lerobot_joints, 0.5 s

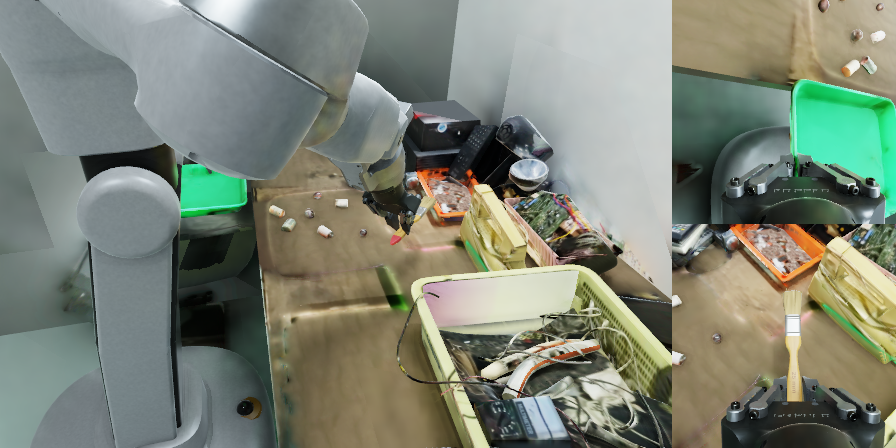R joints 4 32 -76 113 81 -31 17, 433 -118 127, 39 38 -84, 70 -72 -1, 17. L joints 51 9 70 -102 -95 -6 31, 106 365 47, 23 -57 -79, -5 -82 57, 5. Camera 152 -798 600, 20 82 -54, 97 -23 0
{"right_j1.pos": 3.5, "right_j2.pos": 32.0, "right_j3.pos": -76.4, "right_j4.pos": 113.2, "right_j5.pos": 80.8, "right_j6.pos": -30.5, "right_j7.pos": 17.1, "right_grip.pos": 17, "left_j1.pos": 51.2, "left_j2.pos": 8.7, "left_j3.pos": 70.5, "left_j4.pos": -102.3, "left_j5.pos": -95.5, "left_j6.pos": -5.8, "left_j7.pos": 31.3, "left_grip.pos": 5}

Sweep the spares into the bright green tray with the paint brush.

{"right_j1.pos": 3.7, "right_j2.pos": 32.0, "right_j3.pos": -76.5, "right_j4.pos": 113.2, "right_j5.pos": 80.9, "right_j6.pos": -30.4, "right_j7.pos": 17.1, "right_grip.pos": 0, "left_j1.pos": 51.7, "left_j2.pos": 3.7, "left_j3.pos": 71.6, "left_j4.pos": -98.1, "left_j5.pos": -96.1, "left_j6.pos": -7.5, "left_j7.pos": 30.6, "left_grip.pos": 0}
